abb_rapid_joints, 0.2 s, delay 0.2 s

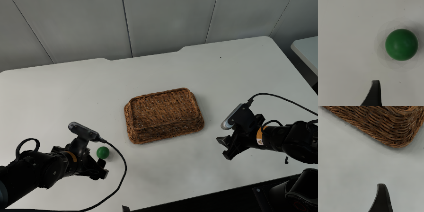R joints 30 58 -14 -14 15 7, 198 -211 128, 50 25 -83, 53 -85 7, 57. L joints -25 75 -21 2 18 8, 208 213 97, 33 -15 -93, -58 -81 -7, 75. Camera 2 44 663, 53 -10 -84, -19 -98 0
T_ROB_R: MoveAbsJ [29.9,58.1,-14.0,-14.1,15.4,6.7], vmax, fine, tool0;
T_ROB_R: g_MoveTo 57.1;
T_ROB_L: MoveAbsJ [-25.5,74.9,-21.0,2.5,18.1,7.7], vmax, fine, tool0;
T_ROB_L: g_MoveTo 74.6;

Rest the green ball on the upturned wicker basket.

T_ROB_R: MoveAbsJ [28.8,58.3,-14.3,-14.2,15.2,13.6], vmax, fine, tool0;
T_ROB_R: g_MoveTo 57.4;
T_ROB_L: MoveAbsJ [-23.6,73.4,-21.4,0.1,17.3,-1.4], vmax, fine, tool0;
